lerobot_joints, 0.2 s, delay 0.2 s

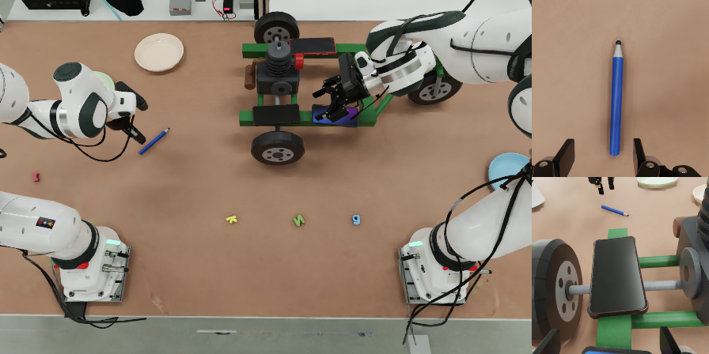R joints 19 10 6 -135 81 132 -129, 430 -162 168, -6 80 -60, 100 2 -8, 89. L joints -10 -5 -4 -163 -12 163 37, 370 437 78, 6 -9 -99, -64 -77 3, 55. Camera -171 -11 1026, 38 0 -92, 1 -100 0
{"right_j1.pos": 19.1, "right_j2.pos": 9.6, "right_j3.pos": 5.6, "right_j4.pos": -135.3, "right_j5.pos": 80.7, "right_j6.pos": 131.5, "right_j7.pos": -129.0, "right_grip.pos": 100, "left_j1.pos": -10.0, "left_j2.pos": -5.0, "left_j3.pos": -4.0, "left_j4.pos": -163.4, "left_j5.pos": -12.4, "left_j6.pos": 162.8, "left_j7.pos": 37.3, "left_grip.pos": 62}

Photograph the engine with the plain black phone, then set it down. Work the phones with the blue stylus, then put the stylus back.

{"right_j1.pos": 19.9, "right_j2.pos": 12.6, "right_j3.pos": 6.9, "right_j4.pos": -133.6, "right_j5.pos": 85.7, "right_j6.pos": 133.0, "right_j7.pos": -137.0, "right_grip.pos": 100, "left_j1.pos": -12.5, "left_j2.pos": -4.1, "left_j3.pos": -4.2, "left_j4.pos": -167.5, "left_j5.pos": -17.1, "left_j6.pos": 170.6, "left_j7.pos": 41.9, "left_grip.pos": 63}
